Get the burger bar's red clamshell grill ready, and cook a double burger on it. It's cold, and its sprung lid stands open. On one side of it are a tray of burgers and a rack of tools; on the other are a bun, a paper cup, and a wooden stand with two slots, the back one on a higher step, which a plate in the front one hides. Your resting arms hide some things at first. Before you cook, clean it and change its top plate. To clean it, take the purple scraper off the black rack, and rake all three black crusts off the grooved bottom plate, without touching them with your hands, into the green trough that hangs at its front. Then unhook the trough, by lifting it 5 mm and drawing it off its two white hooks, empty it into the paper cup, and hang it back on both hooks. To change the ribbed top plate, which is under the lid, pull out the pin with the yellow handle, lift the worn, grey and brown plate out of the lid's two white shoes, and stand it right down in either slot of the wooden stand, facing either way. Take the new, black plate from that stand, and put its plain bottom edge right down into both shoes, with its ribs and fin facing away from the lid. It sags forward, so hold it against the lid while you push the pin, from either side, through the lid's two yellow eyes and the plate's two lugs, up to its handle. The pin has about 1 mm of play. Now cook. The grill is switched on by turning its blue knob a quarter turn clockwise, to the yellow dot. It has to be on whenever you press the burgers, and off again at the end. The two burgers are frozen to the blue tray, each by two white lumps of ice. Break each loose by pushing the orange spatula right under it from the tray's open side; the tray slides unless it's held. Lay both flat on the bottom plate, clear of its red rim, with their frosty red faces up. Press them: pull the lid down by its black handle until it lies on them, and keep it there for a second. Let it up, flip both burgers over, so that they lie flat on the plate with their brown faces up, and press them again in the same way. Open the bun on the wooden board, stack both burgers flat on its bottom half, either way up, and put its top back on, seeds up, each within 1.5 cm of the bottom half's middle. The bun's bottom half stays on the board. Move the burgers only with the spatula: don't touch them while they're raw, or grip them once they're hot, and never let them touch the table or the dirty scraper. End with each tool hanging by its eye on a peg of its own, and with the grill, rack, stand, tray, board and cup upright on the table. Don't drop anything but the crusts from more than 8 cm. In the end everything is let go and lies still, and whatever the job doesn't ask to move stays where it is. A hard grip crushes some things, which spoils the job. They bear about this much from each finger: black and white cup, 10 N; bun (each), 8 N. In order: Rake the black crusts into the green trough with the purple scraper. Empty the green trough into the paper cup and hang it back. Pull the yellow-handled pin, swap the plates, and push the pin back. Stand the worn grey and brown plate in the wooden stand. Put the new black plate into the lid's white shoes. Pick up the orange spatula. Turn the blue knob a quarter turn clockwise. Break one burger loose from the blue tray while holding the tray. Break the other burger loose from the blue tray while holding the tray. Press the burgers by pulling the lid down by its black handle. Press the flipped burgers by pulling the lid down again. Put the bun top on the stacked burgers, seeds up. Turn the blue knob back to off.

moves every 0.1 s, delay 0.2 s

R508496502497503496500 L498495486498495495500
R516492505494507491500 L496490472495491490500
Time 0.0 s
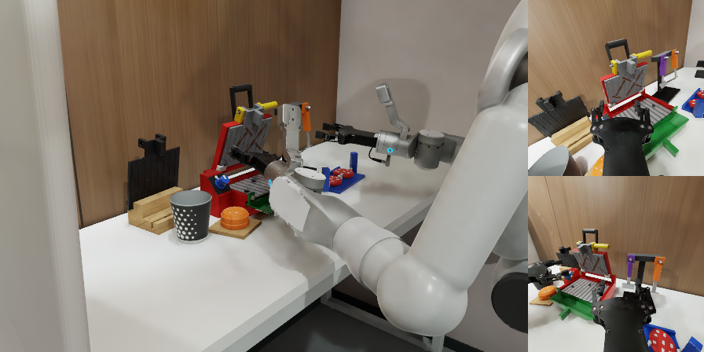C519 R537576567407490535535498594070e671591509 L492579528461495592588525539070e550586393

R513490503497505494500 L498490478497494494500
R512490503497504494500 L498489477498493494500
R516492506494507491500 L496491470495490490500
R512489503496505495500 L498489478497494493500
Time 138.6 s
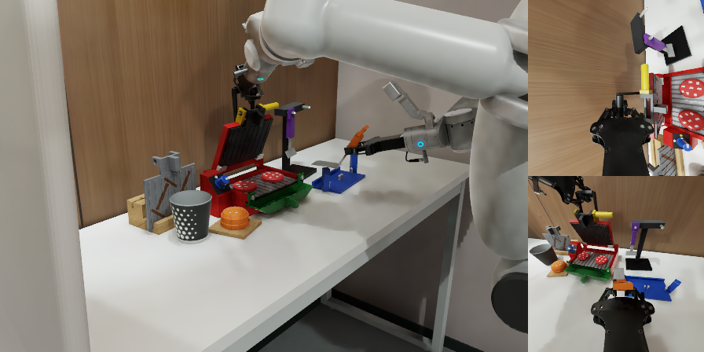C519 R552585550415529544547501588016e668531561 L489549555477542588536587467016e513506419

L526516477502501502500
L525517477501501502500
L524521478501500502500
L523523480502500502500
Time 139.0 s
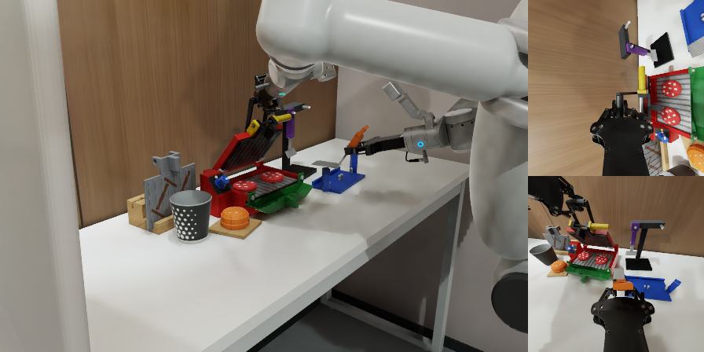C519 R552585550415529544547501588016e668531561 L500554546476539589533589470016e511507410

L522525480
L521528482501501501500
L519530483501500502500
L518532483501500501500
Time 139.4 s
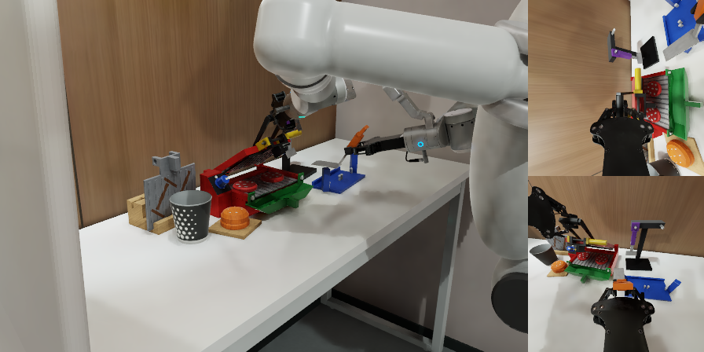C519 R552585550415529544547501588016e668531561 L508563538474535590530591473016e510511405

L516535485501500501500
L512532488
L510529491500500501500e500509505
L506519494
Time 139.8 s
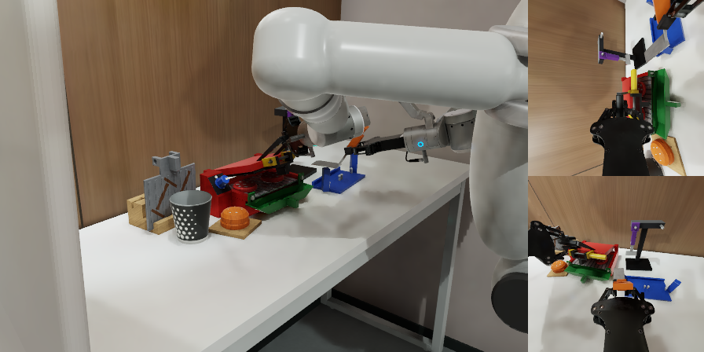C519 R552585550415529544547501588016e668531561 L515574533473531591528593476016e510516404

L505517495
L503514496
L503515496500500501500
L503512497
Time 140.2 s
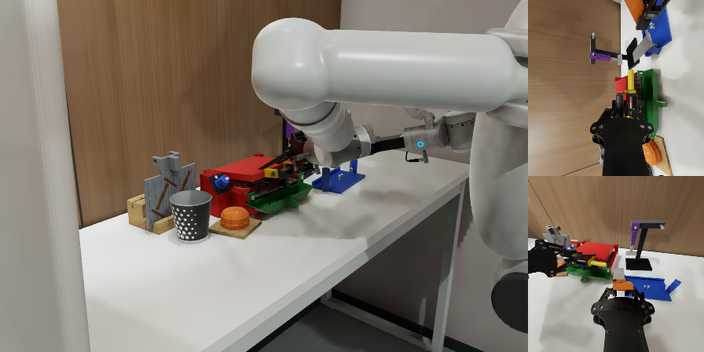C519 R552585550415529544547501588016e668531561 L517581530473530591527594477016e510519406

L502510497
L502509498
L502509498
L502510498
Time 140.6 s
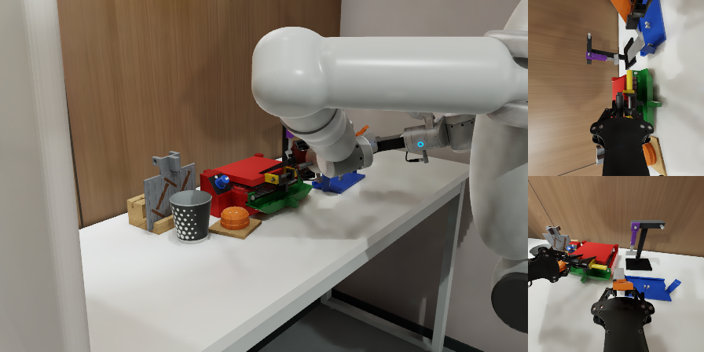C519 R552585550415529544547501588016e668531561 L518585530473530592526594477016e510522407

L501509498500500501500
L501507498
L501506498
L501505498
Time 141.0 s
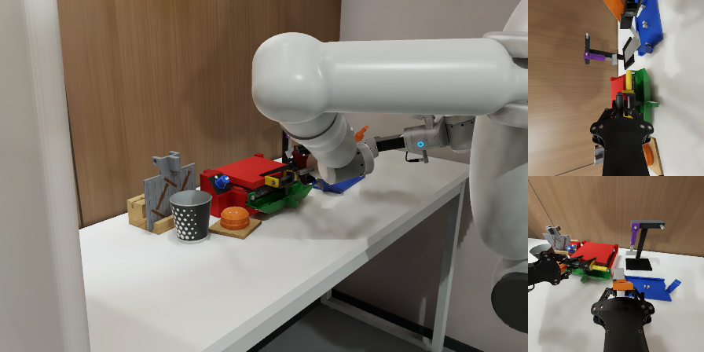C519 R552585550415529544547501588016e668531561 L518587529472528592525594478016e510523407

L501505498
L501506498
L501505498
L501505498
L501505498
L501505498
L501505498
L501505498
L501505498
L501505498
L501505498
L501505498
L501505498
L501505498
L501505498
L501505498
L497486502498500498500
L492466506497500497500
L485450512498500497500
L481447516499500498500
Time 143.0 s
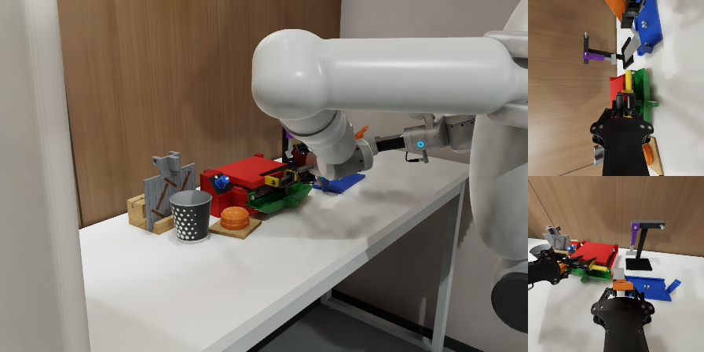C519 R552585550415529544547501588016e668531561 L518585530473532591527593475016e510521407

L476449520499500499500
L473453523499500498500
L470459525499499498500
L469463526499499498500
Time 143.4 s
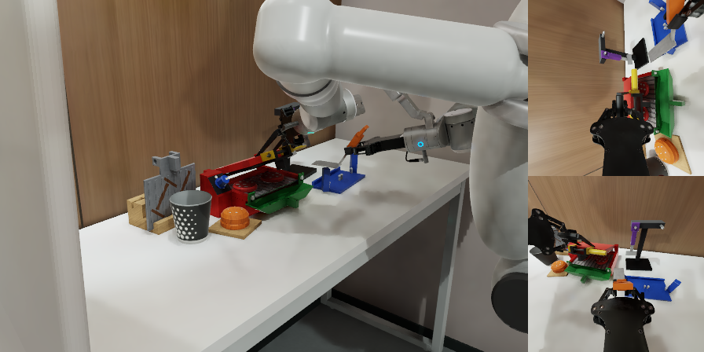C519 R552585550415529544547501588016e668531561 L511567536476537590531591471016e510510405

L471473525498500498500e505483518
L473480522e505486519
L477485518499499500500
L486491511
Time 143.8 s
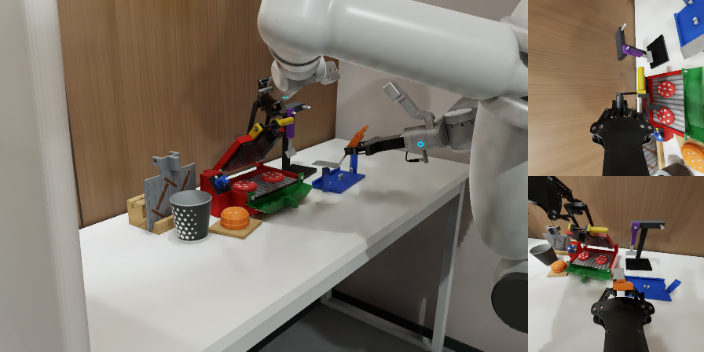C519 R552585550415529544547501588016e668531561 L499554547477540589534589469016e512504411

L488494509499500499500
L488495510
L488495510499499499500
L490496508
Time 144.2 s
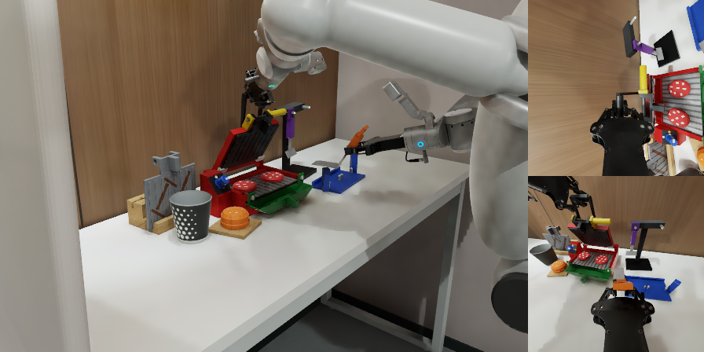C519 R552585550415529544547501588016e668531561 L493551552477541588535588468016e513502416

L492497506
L494498505
L494498505500500499500
L494498504
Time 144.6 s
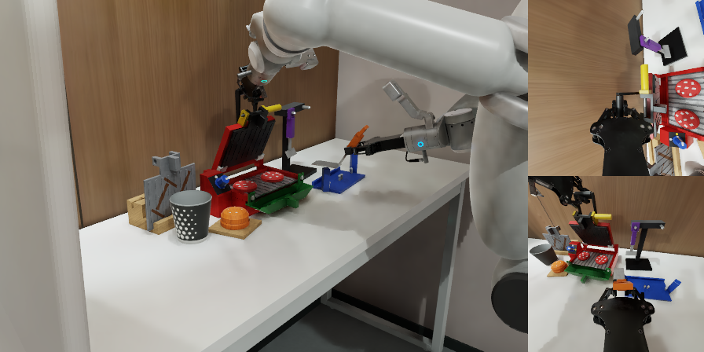C519 R552585550415529544547501588016e668531561 L490550555477542588536587467016e514502419

L494497504
L495498504
L497498502
hold
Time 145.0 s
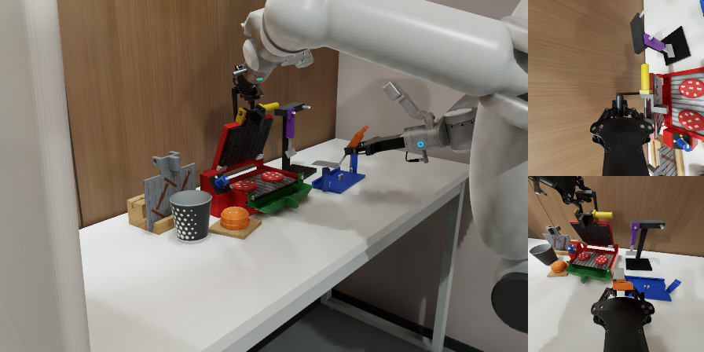C519 R552585550415529544547501588016e668531561 L488549557477543588537587467016e514502421

hold
hold
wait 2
R492502487500502499490 L500499500499500500522
R484504475499503498490 L500499500499500500522
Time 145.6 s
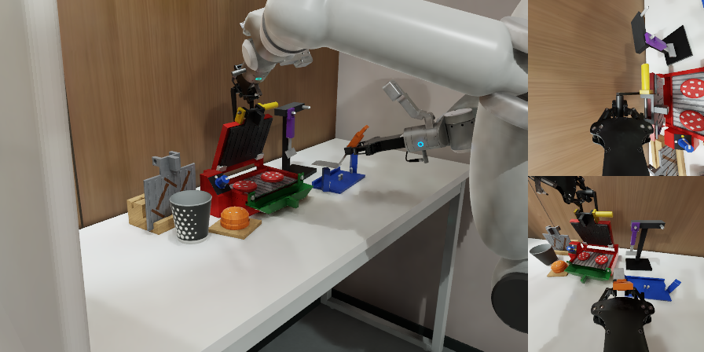C519 R552585550415529544547501588016e666531561 L487549557477543587537587467016e514503422

R484503472 L500498501500500500515
R484503475499501499490 L502495493
R482505473499503498490 L504491485
R481504471499502498490e466522490 L503490483
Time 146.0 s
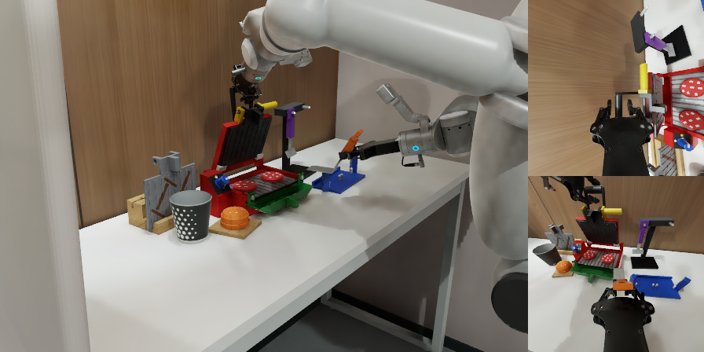C519 R547586542417531547550501587016e656535560 L487549557478544587537586466037e514502421

R480504477499503498490e471523488 L504491481
R481505484498505499490 L504491479
R482504487498504499490 L502491481
R489509497497505498490e504542481 L497495486
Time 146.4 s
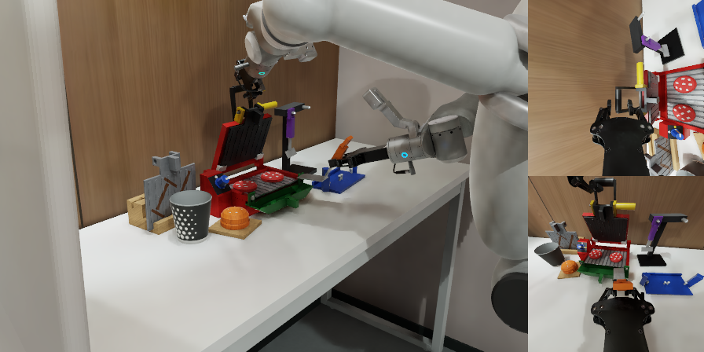C519 R539587533420533550554500584016e644543556 L489545550478543587537587467037e514500414

R490506502498504499490 L493499488
R491503505499503499490e495509493 L493500490
R492501504499502499490 L494500492
R493502503499502499490 L495500493
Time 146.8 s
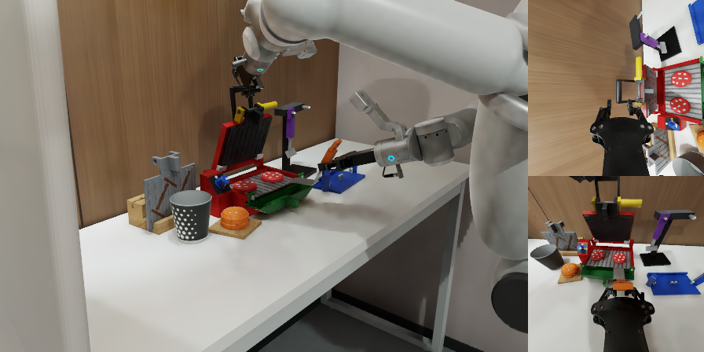C519 R534589532424536554558501581016e643559549 L488543544477543587537587467037e513499408

R493501503 L495500493
R494502503499502500490 L496500493
R493502503499503500490e497511491 L496500493
R495501501e500513491 L497500495
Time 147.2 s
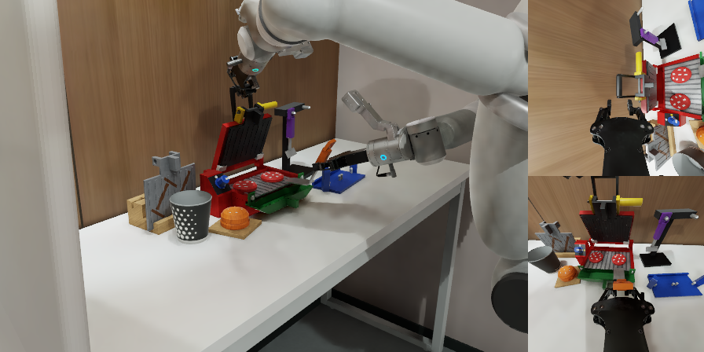C519 R531590533425537555560501580016e642561548 L486543542477543587537587467037e513499406

L499500498
hold
hold
hold
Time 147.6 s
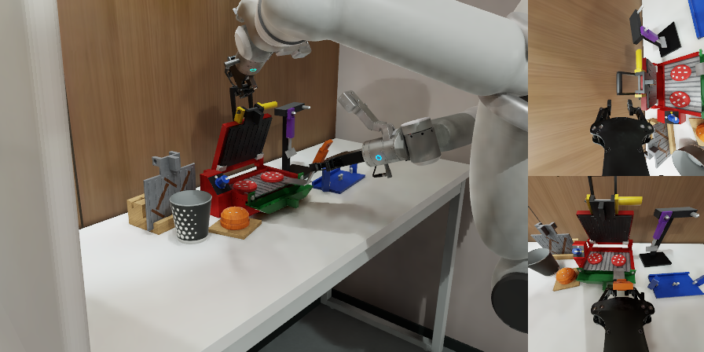C519 R530590534427538557562502579016e641564545 L485543540477543587537587467037e513499405

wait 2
Re506511493
Re511523485
R502503499e514527480
R501502500e514528477
Re514529473
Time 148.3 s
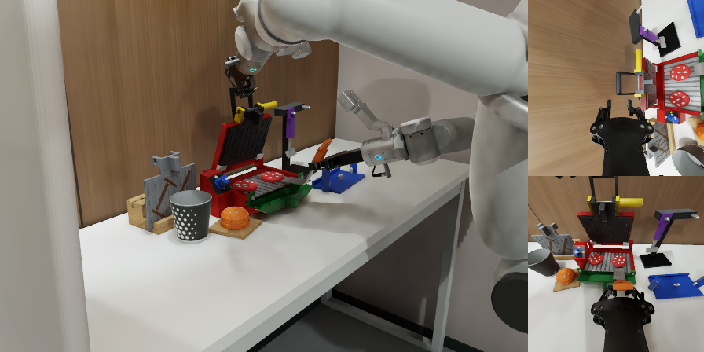C519 R530590534427537557562501579016e643569542 L485543540477544587537587466037e513499405

R502501502e515530469
R503502503e516531465
R504503504e515528465
R504504505
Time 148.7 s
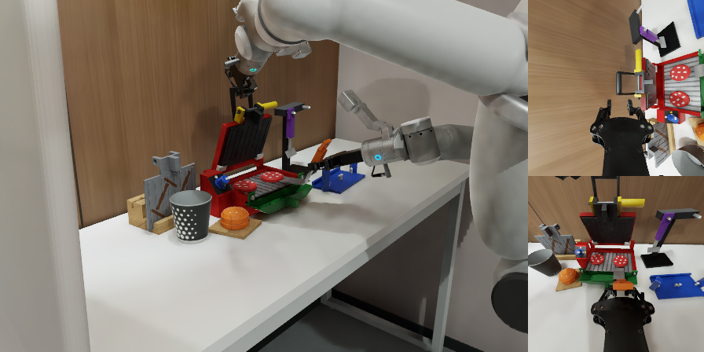C519 R529589533426537556561502579016e647577534 L485543540477544587537587466037e513499405

R504503505
R502501505
R501501503
R501501502
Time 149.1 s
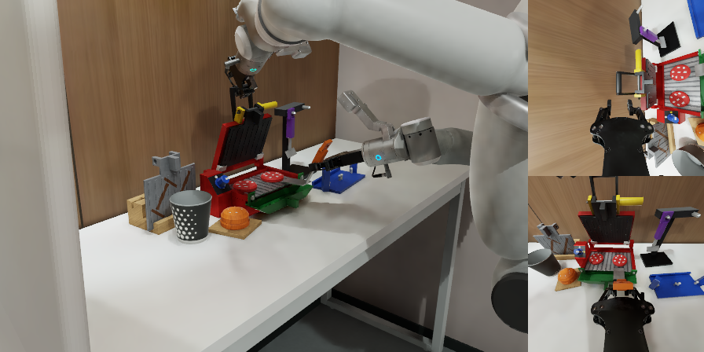C519 R530590533426537556562502579016e649582529 L485543540477544587537587466037e513499405

hold
hold
hold
hold
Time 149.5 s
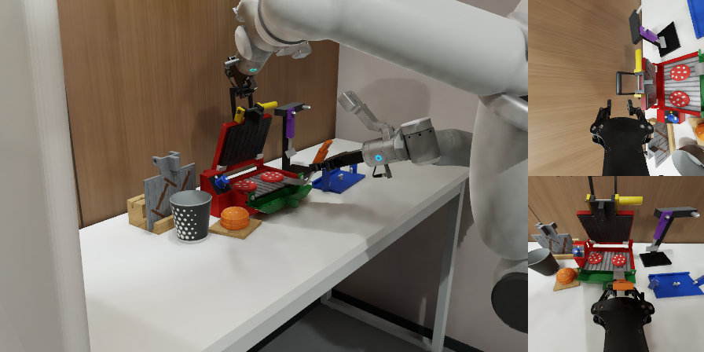C519 R530590534427538557562502579016e650583527 L485543540477544587537587466037e513499405

hold
R497503502
R495506504
R490504509
R485501512e492503493
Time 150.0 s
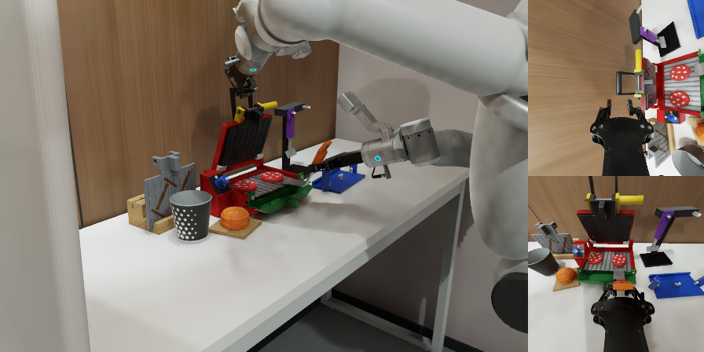C519 R529591534427538557562502579016e649583526 L485543540477544587537587466037e513499405

R483499513e491503491
R485501513
R485500514
R484499514
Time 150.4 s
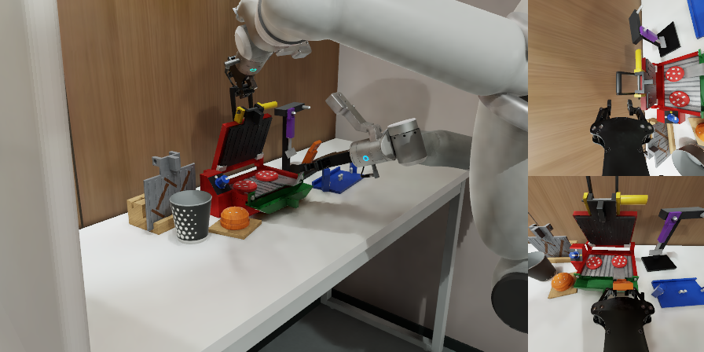C519 R523592539427538556562502579016e646584525 L485543540477544587537587466037e513499405

R490499508
R491499507
R490500508e493500496
R490499509e493500496
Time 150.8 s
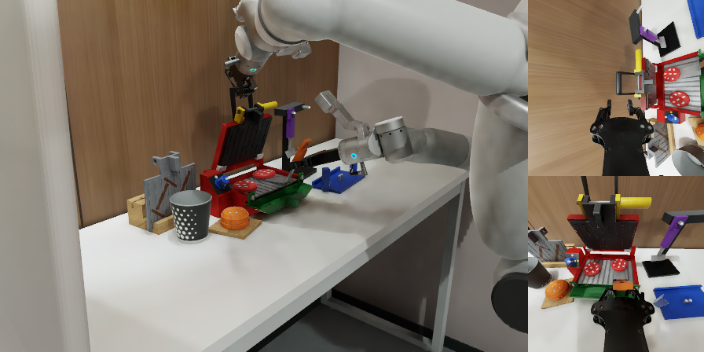C519 R518592543427538557562501579016e642582525 L485543540477544587537587466037e513499405

R495500505
R495500504
R494499505
R494499506
